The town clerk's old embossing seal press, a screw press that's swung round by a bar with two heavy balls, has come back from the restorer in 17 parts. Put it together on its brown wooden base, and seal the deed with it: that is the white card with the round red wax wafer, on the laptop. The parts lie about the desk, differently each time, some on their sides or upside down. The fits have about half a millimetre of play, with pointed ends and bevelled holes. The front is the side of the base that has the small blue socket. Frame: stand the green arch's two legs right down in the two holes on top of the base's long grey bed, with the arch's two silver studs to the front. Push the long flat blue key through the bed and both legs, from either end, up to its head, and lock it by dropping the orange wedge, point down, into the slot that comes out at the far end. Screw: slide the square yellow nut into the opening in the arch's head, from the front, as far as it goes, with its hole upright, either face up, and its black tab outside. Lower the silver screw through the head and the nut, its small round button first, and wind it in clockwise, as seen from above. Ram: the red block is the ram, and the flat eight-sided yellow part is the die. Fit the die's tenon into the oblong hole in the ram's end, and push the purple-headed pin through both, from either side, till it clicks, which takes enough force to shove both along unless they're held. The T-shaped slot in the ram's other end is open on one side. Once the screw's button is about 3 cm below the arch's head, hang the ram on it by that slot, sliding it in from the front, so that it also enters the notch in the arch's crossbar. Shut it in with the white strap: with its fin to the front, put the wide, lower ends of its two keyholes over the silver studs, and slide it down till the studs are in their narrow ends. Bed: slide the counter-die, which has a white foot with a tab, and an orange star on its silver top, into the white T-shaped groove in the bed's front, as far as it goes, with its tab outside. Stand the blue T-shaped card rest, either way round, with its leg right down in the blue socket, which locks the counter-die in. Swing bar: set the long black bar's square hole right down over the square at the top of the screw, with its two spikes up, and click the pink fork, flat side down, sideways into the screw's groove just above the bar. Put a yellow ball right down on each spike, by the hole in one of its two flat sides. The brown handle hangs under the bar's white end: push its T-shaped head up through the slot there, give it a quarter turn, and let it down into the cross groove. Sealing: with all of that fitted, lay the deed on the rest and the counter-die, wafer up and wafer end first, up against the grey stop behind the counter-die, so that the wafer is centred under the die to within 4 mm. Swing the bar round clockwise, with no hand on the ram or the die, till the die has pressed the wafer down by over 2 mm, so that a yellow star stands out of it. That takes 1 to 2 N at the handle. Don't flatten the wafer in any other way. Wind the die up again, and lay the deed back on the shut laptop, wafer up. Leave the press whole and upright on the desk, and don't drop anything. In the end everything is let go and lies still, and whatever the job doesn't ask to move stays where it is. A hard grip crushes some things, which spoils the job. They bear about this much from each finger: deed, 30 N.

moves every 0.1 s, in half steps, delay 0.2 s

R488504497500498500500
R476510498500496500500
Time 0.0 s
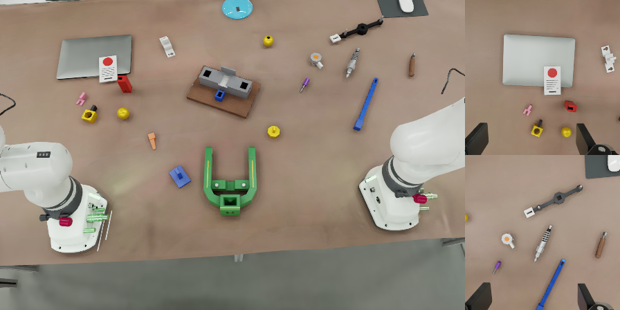C565 R620643477498600506600502499088e623597355 L343640467506599509599493513088e357598347

R444522493500490500488
R425530489500486500488
R400542482500480500491
R389548480500478500500
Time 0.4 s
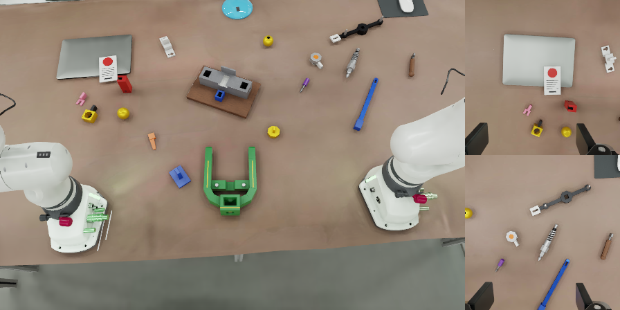C565 R615645477498600506600502503085e622597355 L343640467506599509599493513088e357598347

R381552473500476500500
R382550469500476500500
R386550462500478500500
R386550458499478502500
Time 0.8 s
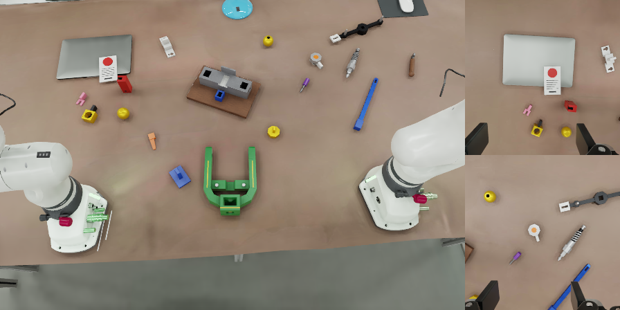C565 R588656471497600504597502522076e619597352 L343640467506599509599493513088e357598347

R389550452499476502500
R391550449500476500500
R393550441500478500500
R395552437500478500500
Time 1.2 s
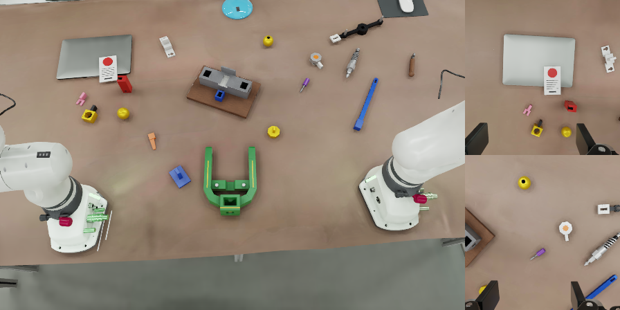C565 R563667461496600502592502540076e616597351 L343640467506599509599493513088e357598347

R400550433499476502500
R402550430499476502500
R406550423500476500500
R410552420500476500500
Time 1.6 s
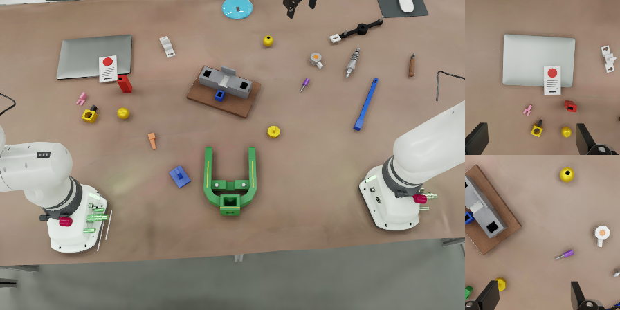C565 R541678447496600501583503556076e613597349 L343640467506599509599493513088e357598347

R415552414500478500500
R419552412497478501500
R423550405497476501500
R426550404499476502500
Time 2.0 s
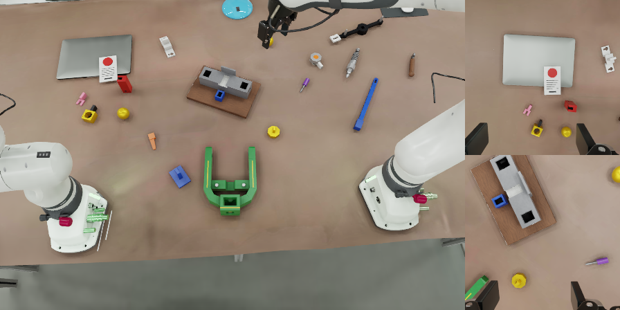C565 R522689429497600499571503570076e610597348 L343640467506599509599493513088e357598347

R432552401500478500500
R437552397500478500500
R442552395500476500500
R448550394499476502500
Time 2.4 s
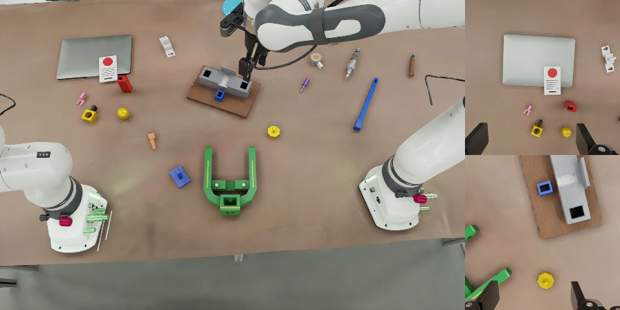C565 R507700407497600497557504582076e607598348 L343640467506599509599493513088e357598347

R454552388499476502500
R456552387500478500500
R465552385500478500500
R469552385500476500500
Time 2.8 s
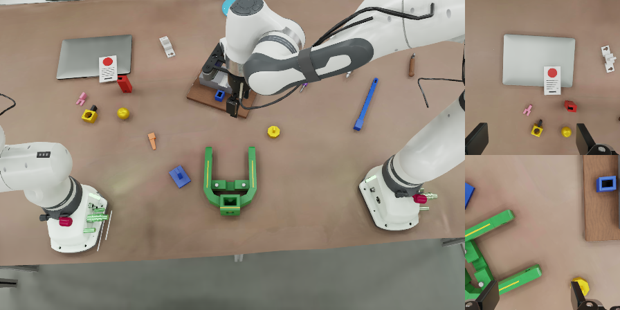C565 R496711383497600496541505591076e602599348 L343640467506599509599493513088e357598347

R476552385499476502500
R480552382500476500500
R487552382498478499500
R492552382498478499500
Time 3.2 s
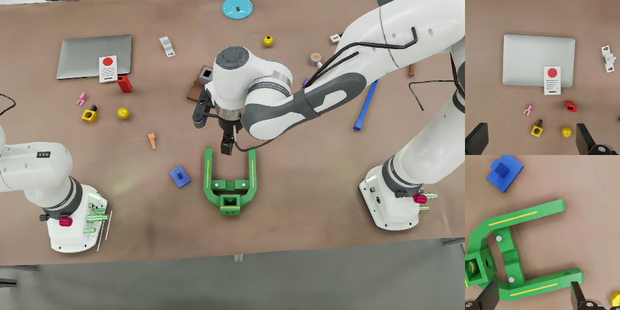C565 R490722357499600494523506597076e597600348 L343640467506599509599493513088e357598347

R496552391499478502500
R499554402499482502500
R499552430499488502500
R497548452500492500500
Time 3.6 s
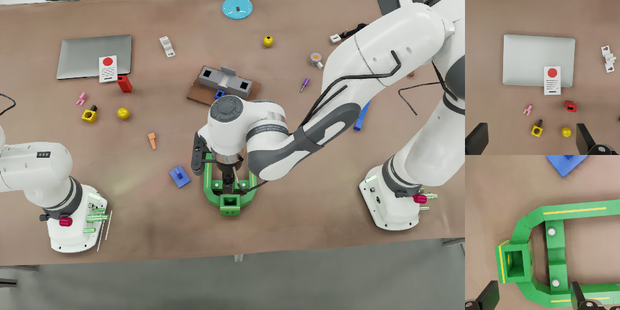C565 R489733332500600493506507600076e590603350 L343640467506599509599493513088e357598347

R498534480
R498522492
R496506502
hold
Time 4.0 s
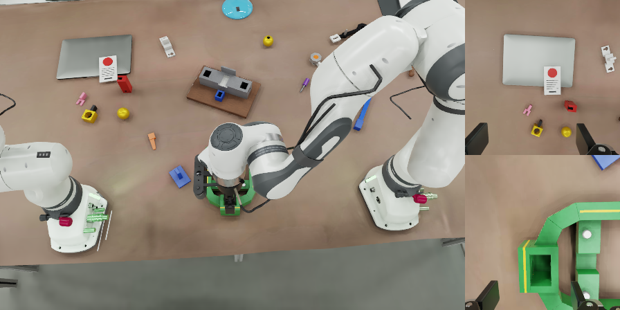C565 R490741323501600492501508600076e584607351 L343640467506599509599493513088e357598347

hold
hold
R498508499
R498516499502498501500
R497534498
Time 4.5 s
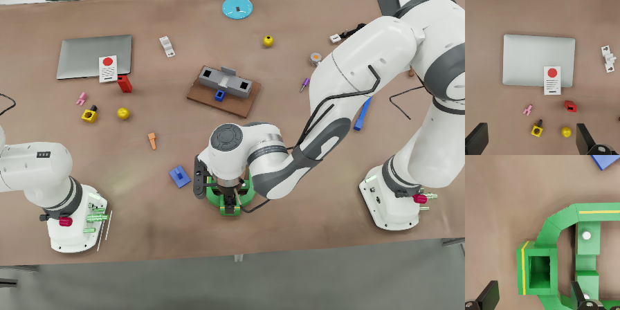C565 R489742323501600493501507600076e583607352 L343640467506599509599493513088e357598347

R497544498
R497550498
R497546498
R497538498
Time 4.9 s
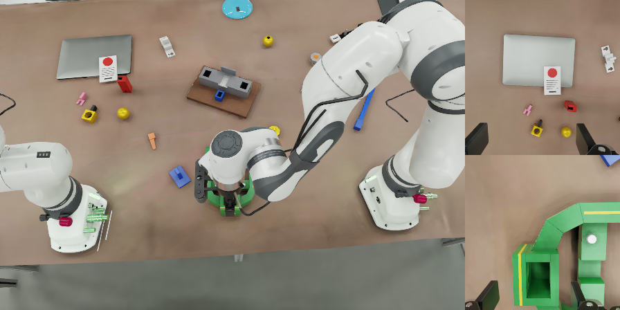C565 R489749323501600493500507600076e579610353 L343640467506599509599493513088e357598347

R498534496
R498524499
R498516499
R497504501500500500460
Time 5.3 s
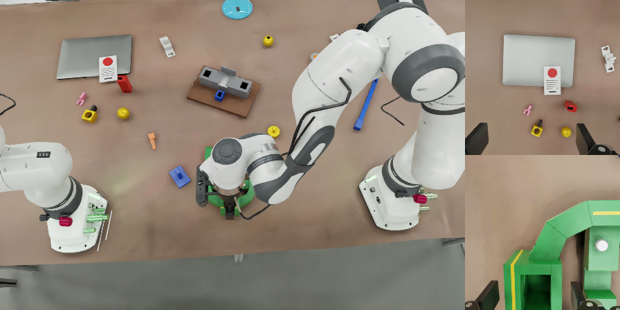C565 R489757322500600493500507600076e574614355 L343640467506599509599493513088e357598347

R497502501500500500460
R500500500500500500460
R500500500500500500460
R500500500500500500460
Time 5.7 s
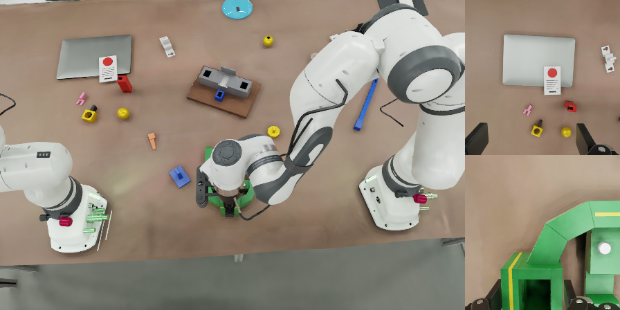C565 R489759322500600493500507600059e573615355 L343640467506599509599493513088e357598347

R500500500500500500460
R500494500500500500460 L511506497503506499500
R498486499 L521512496505514499500
R499468502500498500490 L549530491511528497500
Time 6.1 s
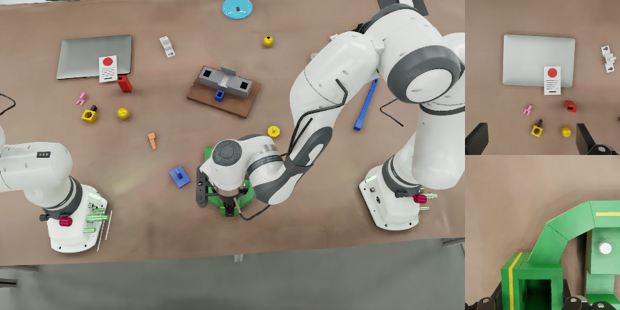C565 R489759322500600493500507600055e573615355 L343640467506599509599493512088e357598346

R500452504 L568542486514538496500
R501442519505486499490 L592558481519550495500
R501442531507476495490 L602564480522560494500
R498442552511462493490 L608568477525562493500
